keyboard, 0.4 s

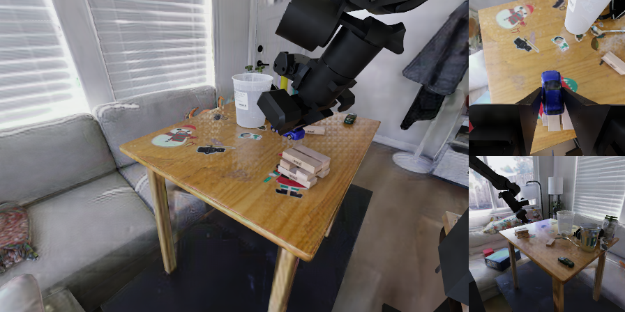R 106 171 386, -30 86 42, 83 1 56, 30. Camera 264, 0 52 86, 100 0 0

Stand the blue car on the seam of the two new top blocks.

> d38 f5 s29 q3 x7
